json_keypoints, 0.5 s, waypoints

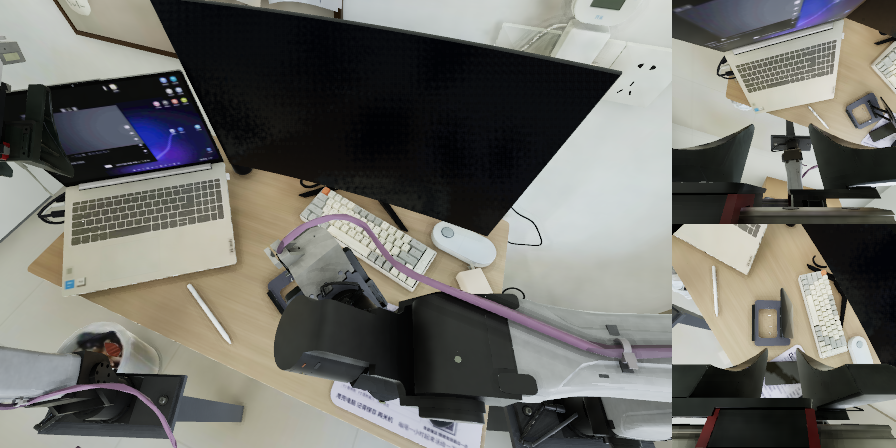R 132 17 190, 69 41 -60, 62 -76 18, 45. L 275 450 304, 46 2 -89, 3 -100 -1, 87. Camera -23 3 626, 54 3 -84, 3 -100 -1
{"right": {"points": [49.5, -32.3, 262.0, 111.5, 42.2, 184.1, 151.9, -7.6, 196.0]}, "left": {"points": [220.2, 448.0, 410.5, 276.6, 396.8, 303.4, 273.5, 503.8, 304.1]}}

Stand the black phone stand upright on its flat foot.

{"right": {"points": [43.9, 42.0, 201.5, 106.1, 127.6, 136.1, 149.8, 81.2, 149.3]}}
